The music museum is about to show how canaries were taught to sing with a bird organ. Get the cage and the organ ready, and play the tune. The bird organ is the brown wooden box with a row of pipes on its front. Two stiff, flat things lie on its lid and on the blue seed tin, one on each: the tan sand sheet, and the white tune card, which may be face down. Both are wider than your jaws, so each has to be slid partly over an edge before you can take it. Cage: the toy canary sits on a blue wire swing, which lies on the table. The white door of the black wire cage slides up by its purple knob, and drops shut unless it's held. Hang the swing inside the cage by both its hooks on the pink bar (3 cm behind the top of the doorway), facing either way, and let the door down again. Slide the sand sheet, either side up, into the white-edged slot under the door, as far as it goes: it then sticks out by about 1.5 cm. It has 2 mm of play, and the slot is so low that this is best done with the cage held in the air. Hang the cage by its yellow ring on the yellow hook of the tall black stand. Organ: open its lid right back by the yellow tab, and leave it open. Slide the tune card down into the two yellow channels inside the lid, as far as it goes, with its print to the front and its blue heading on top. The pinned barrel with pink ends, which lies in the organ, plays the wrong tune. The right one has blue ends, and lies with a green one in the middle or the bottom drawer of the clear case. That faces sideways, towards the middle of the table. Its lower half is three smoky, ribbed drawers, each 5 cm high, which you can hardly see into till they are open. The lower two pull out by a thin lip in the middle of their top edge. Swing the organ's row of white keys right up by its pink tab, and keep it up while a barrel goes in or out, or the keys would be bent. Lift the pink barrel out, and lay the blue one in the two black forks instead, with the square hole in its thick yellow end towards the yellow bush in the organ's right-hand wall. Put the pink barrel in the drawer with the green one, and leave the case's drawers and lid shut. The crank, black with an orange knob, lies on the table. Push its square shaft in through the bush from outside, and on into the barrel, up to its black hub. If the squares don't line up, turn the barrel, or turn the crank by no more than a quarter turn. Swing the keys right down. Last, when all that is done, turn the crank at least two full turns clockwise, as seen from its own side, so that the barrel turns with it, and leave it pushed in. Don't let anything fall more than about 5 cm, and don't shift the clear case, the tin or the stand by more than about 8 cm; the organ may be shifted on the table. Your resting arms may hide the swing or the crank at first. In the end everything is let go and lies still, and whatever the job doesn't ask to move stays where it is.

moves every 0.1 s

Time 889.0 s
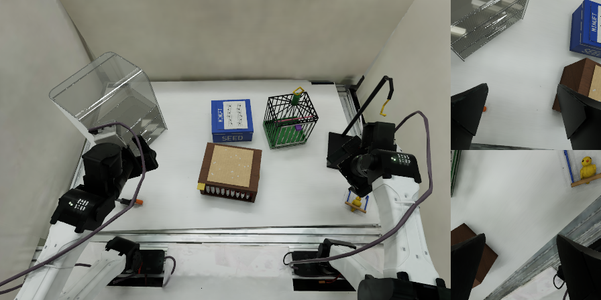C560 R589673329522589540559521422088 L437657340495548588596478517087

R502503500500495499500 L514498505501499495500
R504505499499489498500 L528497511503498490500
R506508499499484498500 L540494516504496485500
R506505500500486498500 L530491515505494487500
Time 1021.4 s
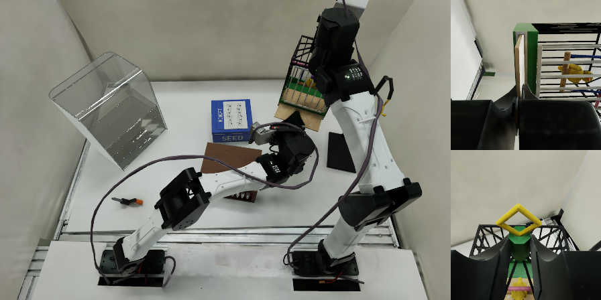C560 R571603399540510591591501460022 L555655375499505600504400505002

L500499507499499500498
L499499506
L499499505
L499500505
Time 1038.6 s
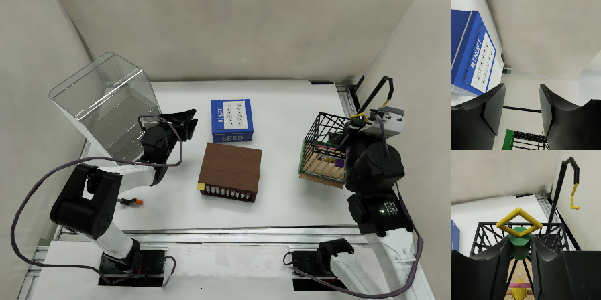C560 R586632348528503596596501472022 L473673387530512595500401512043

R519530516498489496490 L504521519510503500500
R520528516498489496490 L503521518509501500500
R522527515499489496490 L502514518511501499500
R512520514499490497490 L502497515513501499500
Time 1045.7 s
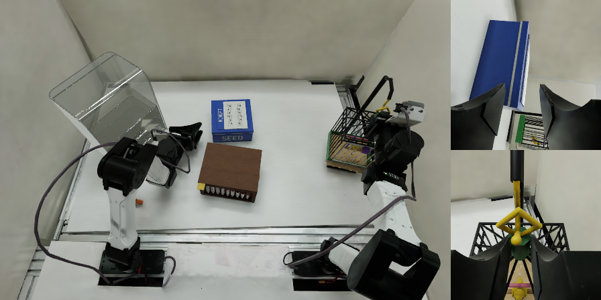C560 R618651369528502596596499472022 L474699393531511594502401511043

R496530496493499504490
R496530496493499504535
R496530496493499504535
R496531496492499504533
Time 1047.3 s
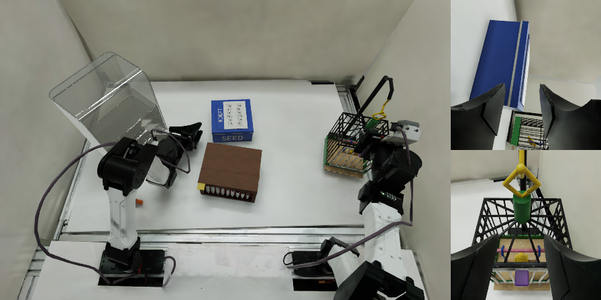C560 R613658356527509596596500473055 L474699393531511594502401511043

R478495505492502498491
R482498509492502499492
R484491517493502498488
R490490523494503499488
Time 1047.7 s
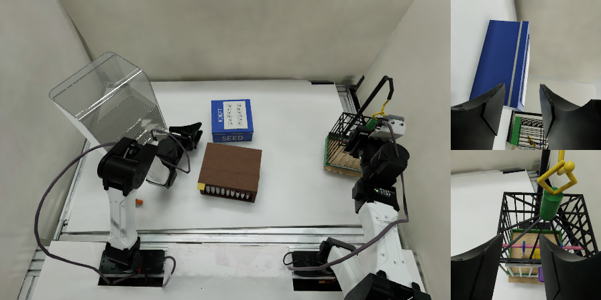C560 R604659359524516596597500476041 L474699393531511594502401511043

R485492531493503500492
R477493535493500501488
R478492534493501501489
R479491533494501501491
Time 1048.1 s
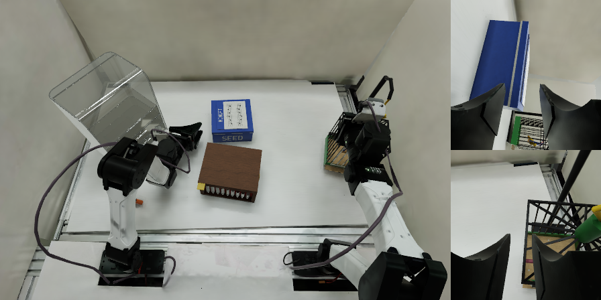C560 R595660370519526595598498481026 L474699393531511594502401511043

R479491534494501501490
R478492534493500501491
R478492533493500501493
R476494532493500501493
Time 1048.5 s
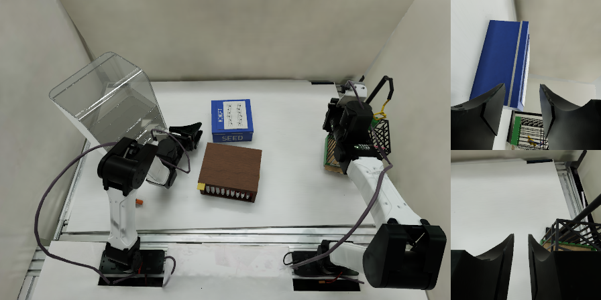C560 R586661381515533593599498485016 L474699393531511594502401511043

R473497530493500501494
R473499529493500501500
R471502527493500501500
R471504525493500501500
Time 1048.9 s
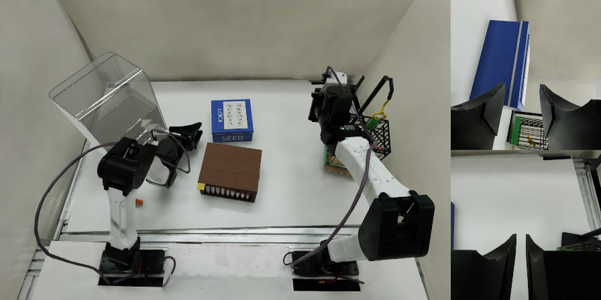C560 R576663390511541591599497489011 L474699393531511594502401511043

R471505523494501501500
R469508521494500501490
R468510519494501501490
R469511517494500501495
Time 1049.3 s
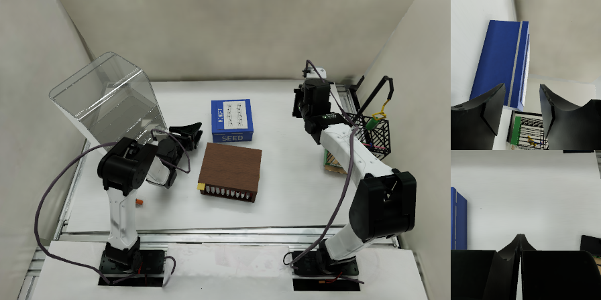C560 R564668397507548587600497493000 L474699393531511594502401511043

R468512516494500501500
R468513515494500501500
R469513514494501501500
R467515514494501501500
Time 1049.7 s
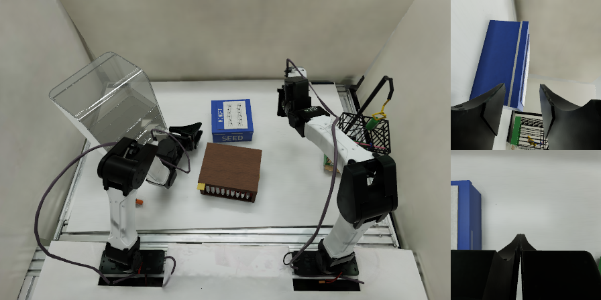C560 R553675401503554584600498497000 L474699393531511594502401511043

R467516514494500501500
R468515513494500500500
R468516513493500500500
R468515513493500500500
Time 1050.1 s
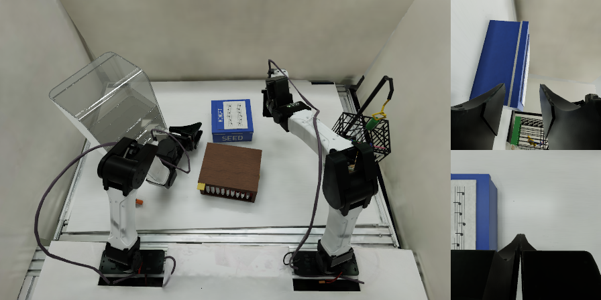C560 R541683405500560580600499501000 L474699393531511594502401511043

R469514512493501500500
R480510508495502500500
R485507507496502500500
R488503508498502500500
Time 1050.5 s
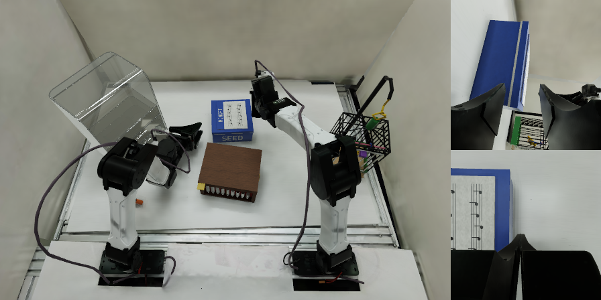C560 R532688407498565576600500503000 L474699393531511594502401511043

R488499512
R487498512501501500500
R489499509
R492498508500501499500
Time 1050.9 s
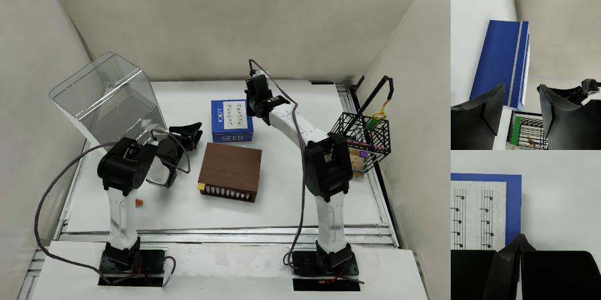C560 R528690410497566575600500504000 L474699393531511594502401511043

R494497508
R495496508
R495497507500501499500
R495497507
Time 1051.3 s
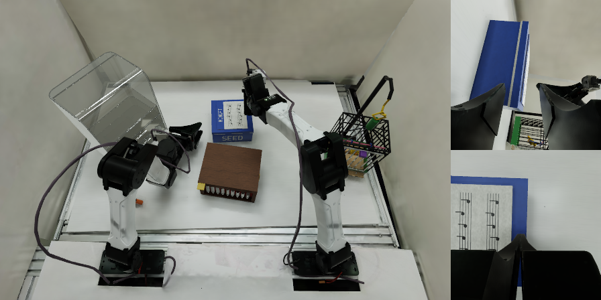C560 R526690411496566575600500505000 L474699393531511594502401511043

R497497506
R499496504
R500495503
R501494503
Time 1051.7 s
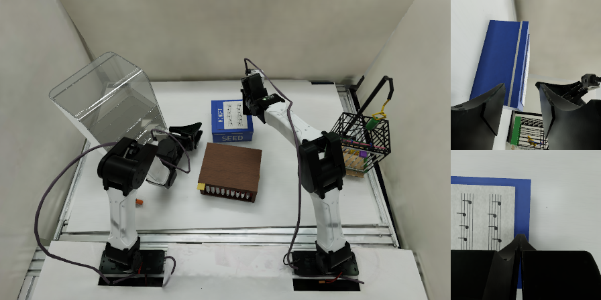C560 R525691411496567575600500505000 L474699393531511594502401511043

R501494504
R501494504
R501494504
R501497502
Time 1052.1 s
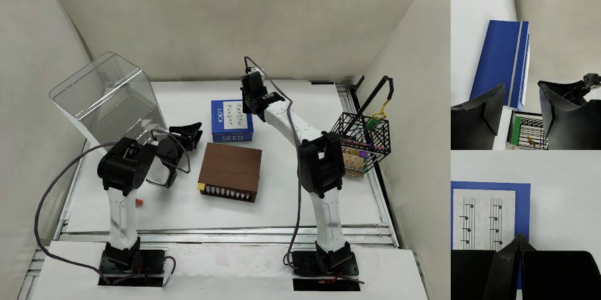C560 R525689412497566575600500504000 L474699393531511594502401511043

hold
R501502499
R501502499
hold
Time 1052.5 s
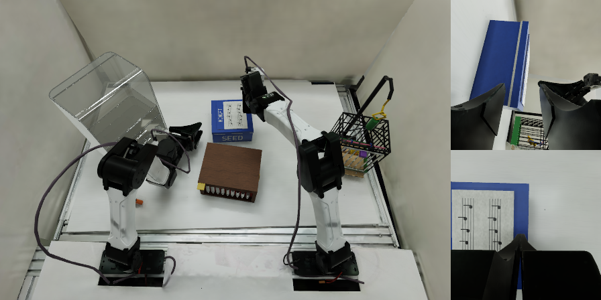C560 R525689412498566575600499503000 L474699393531511594502401511043

hold
R499515499
R498526499
R498532498499501500500
R498530499
R498522501
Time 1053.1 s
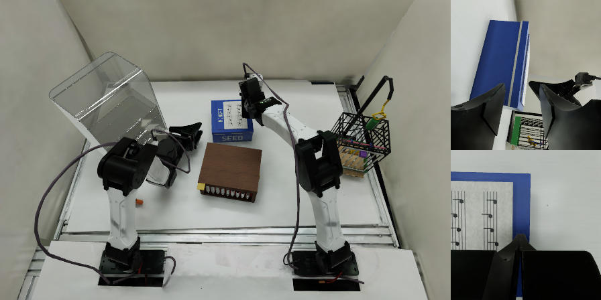C560 R525697412499567574600499503000 L474699393531511594502401511043

R499516502
R500514502
R501517500
R501521498
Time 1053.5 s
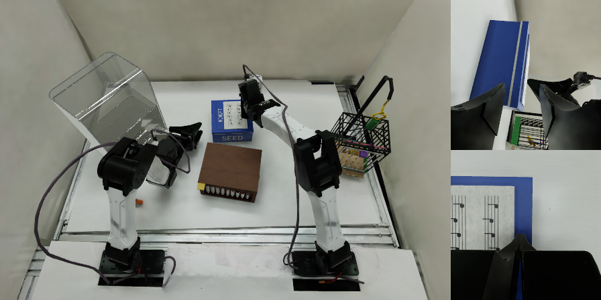C560 R524697413498565576600500502000 L474699393531511594502401511043

R502513496
R503505494498499499500
R503506493497499499500
R503506493497499499500
R503506493497499499500
R503506493497499499500
R503506493497499499500
R503506493497499499500
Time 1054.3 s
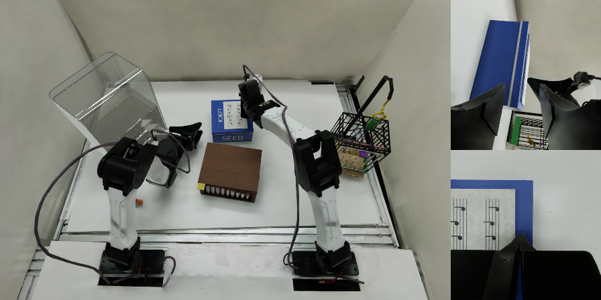C560 R524697414498564577600500502000 L474699393531511594502401511043

R503506493497499499500
R503506493497499499500
R503506493497499499500
R503506494497499499500
